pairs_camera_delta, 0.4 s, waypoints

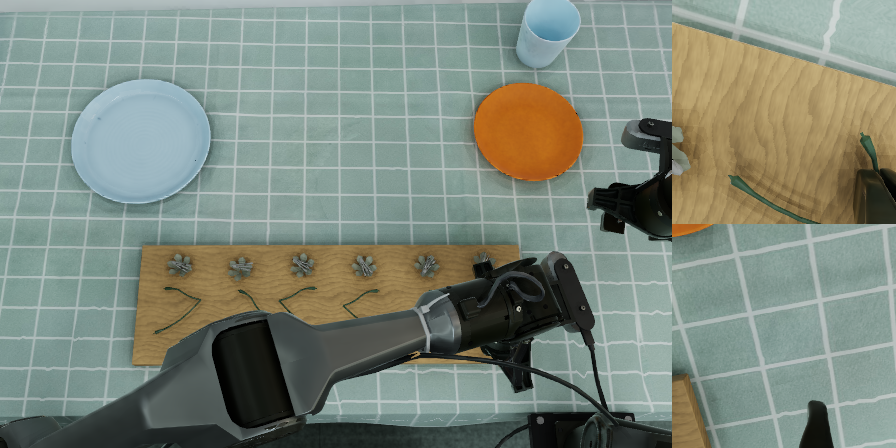R 343 1 800, 0 22 98, 98 19 -4, 49. L 192 133 825, 12 30 95, 25 91 -32, 1. Camera 847, 2 -34 -94

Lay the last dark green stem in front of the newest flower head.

R: position x=+0 y=+0 z=+0 grip=+1 | L: position x=+0 y=+0 z=+0 rotation rx=+0.0 ry=+0.1 rz=+0.0 grip=+13
